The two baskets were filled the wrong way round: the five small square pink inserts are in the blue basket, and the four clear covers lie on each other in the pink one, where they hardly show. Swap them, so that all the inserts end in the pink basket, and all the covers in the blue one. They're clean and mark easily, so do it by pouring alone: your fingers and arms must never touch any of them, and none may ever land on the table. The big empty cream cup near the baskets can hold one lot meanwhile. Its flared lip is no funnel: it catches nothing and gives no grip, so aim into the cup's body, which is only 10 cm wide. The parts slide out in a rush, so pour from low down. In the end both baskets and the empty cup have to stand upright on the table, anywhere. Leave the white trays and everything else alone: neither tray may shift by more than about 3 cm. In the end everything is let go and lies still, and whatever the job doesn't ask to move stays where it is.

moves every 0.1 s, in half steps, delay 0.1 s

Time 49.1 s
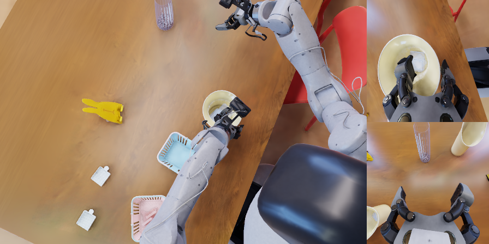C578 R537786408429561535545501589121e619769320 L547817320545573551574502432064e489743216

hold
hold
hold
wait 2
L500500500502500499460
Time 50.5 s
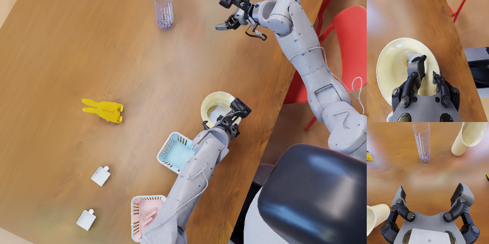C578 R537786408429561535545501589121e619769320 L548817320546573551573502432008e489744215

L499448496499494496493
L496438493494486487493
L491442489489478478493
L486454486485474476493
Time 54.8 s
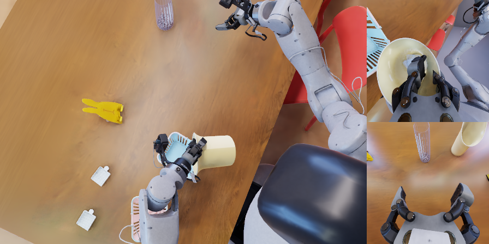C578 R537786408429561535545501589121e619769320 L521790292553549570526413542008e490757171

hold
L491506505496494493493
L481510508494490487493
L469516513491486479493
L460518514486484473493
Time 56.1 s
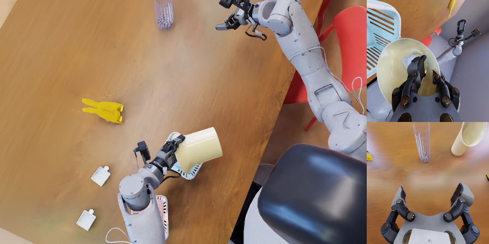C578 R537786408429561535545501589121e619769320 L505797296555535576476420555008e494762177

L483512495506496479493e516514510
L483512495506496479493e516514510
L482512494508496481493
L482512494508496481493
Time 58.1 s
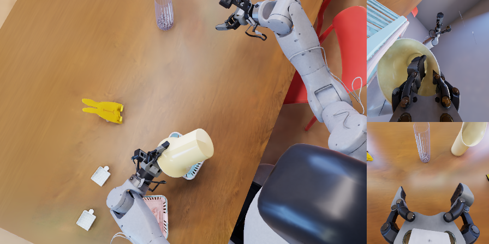C578 R537786408429561535545501589121e619769320 L495801293559492581437433539008e497763193

L504484507502502509493
L503468516502504519493
L505448525504508527493
L507440531505510535493
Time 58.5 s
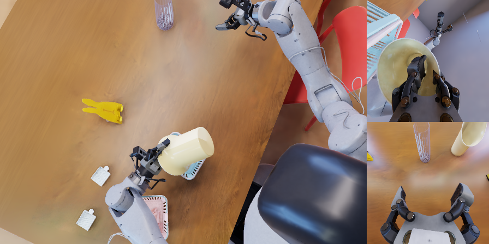C578 R537786408429561535545501589121e619769320 L496796296562500579449424540008e495762191

L509442534506512539493
L509452534504512540493
L511462532503510539493
L512468534505510537493
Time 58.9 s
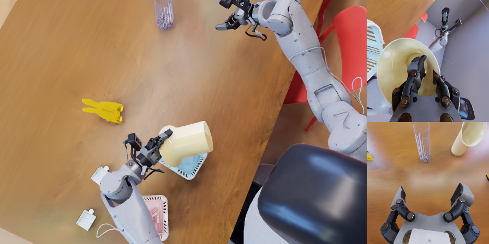C578 R537786408429561535545501589121e619769320 L497788303565515574474412541008e491758192

L514476533506510539493
L515480534506510539493
L519484533505512537493
L519486533506512539493
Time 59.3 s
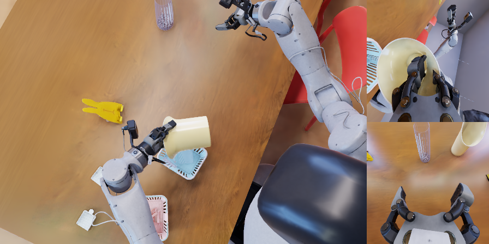C578 R537786408429561535545501589121e619769320 L499787309565529571498408540008e488755194

L519488533506510539493
L521490532504510540493
L522492531504510540493
L522492531505512537493
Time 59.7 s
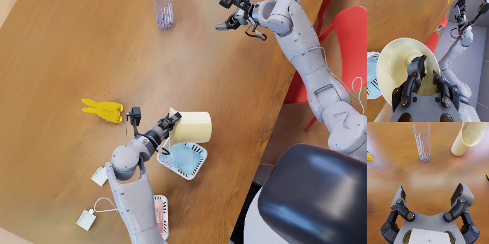C578 R537786408429561535545501589121e619769320 L501787315559545568527411536008e486751198

L524498529505512537493
L524500532506510539493
L525502531506510539493
L524504529505512537493
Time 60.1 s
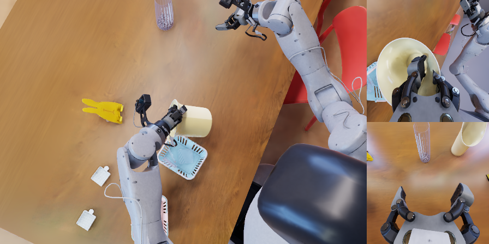C578 R537786408429561535545501589121e619769320 L505789322548559565555422530008e485747204

L523506528505512537493
L523508528504510540493
L526512528504510540493
L527514527506512539493
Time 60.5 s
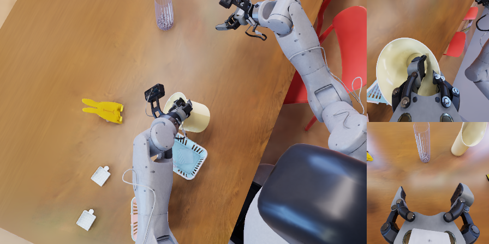C578 R537786408429561535545501589121e619769320 L507791327536568564574438524008e485744208

L524520527505512537493
L522522526505510537493
L520526528506510539493
L520530525506510539493e520500530
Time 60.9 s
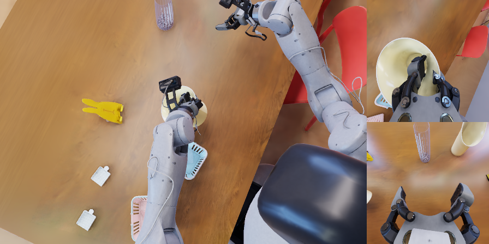C578 R537786408429561535545501589121e619769320 L510796332521574564590460517008e487742214

L520532525503510539493e524504532
L520536525503510536493
L519546526503510536493
L513548523503510536493
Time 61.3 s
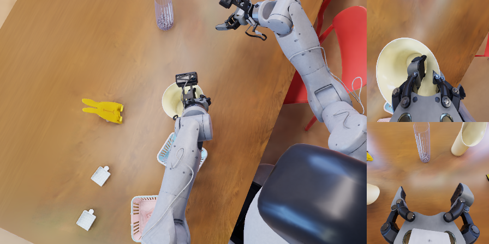C578 R537786408429561535545501589121e619769320 L513803338505576565598485509008e492742220

L509530514503506523493
L504526507502502512493
L497530505501502507493
L500532503499502506493
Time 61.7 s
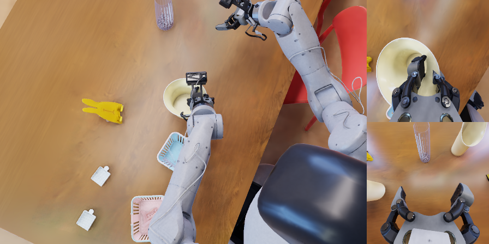C578 R537786408429561535545501589121e619769320 L513810340499576565600496506008e495743224

L500524503
L501518504503502503493
L500514503504502505493
L500514503
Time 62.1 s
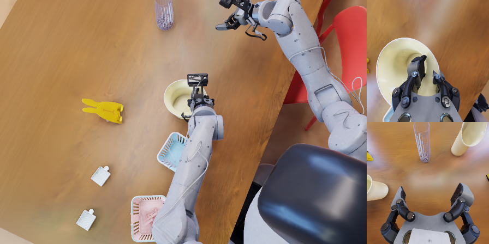C578 R537786408429561535545501589121e619769320 L513814340498575566600499505008e497745225

L500512503
L500512503500500503493
L500510503
L501504502
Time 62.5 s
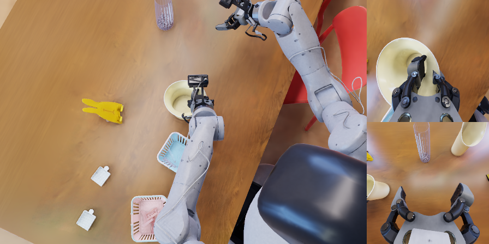C578 R537786408429561535545501589121e619769320 L514816341497575566600500505008e498745225

L498500501
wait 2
L498500501501500502540
L498500501501500502540
L498500501501500502540
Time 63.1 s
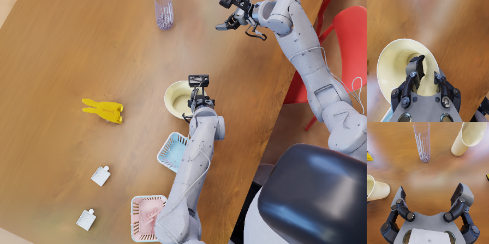C578 R537786408429561535545501589121e619769320 L514816341497575566600500505035e499746225

L498500501501500502530
L500500500500500500517
L500500500500500500507
hold
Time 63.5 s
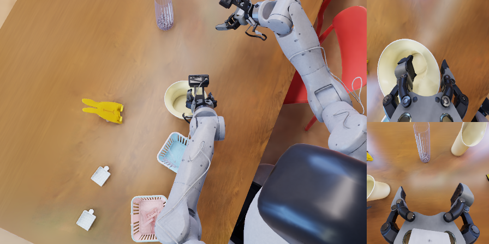C578 R537786408429561535545501589121e619769320 L513816341496575566600500505064e498745225

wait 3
L500472500
L502446499
L489418486503498500500
L475410466503496500500
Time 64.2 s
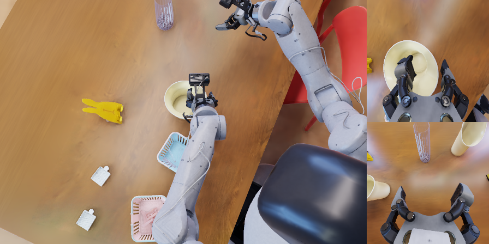C578 R537786408429561535545501589121e619769320 L513808339496575566600501506064e494743223

L462432454504494502500
L460458450506492501500
L459474443504492502500e465510438
L475484466e483510460
